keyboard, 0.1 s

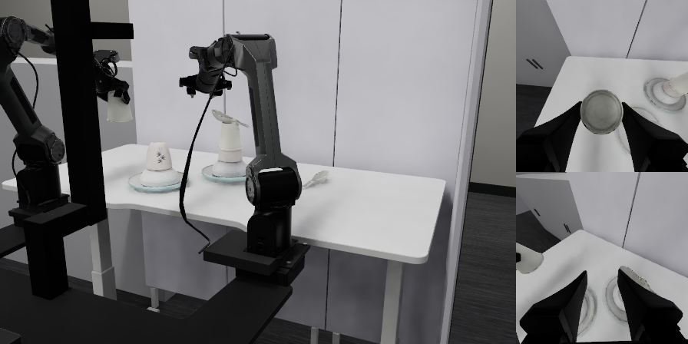R -164 163 1429, -26 49 83, 96 8 26, 48. L -417 182 1453, 25 65 72, 94 3 -34, 58. Camera 426, 0 27 96, 100 -1 0

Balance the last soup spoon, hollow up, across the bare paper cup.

R> d24 f3 w10 k1 e4 j1 L> d22 f2 s12 k1 e4 x2
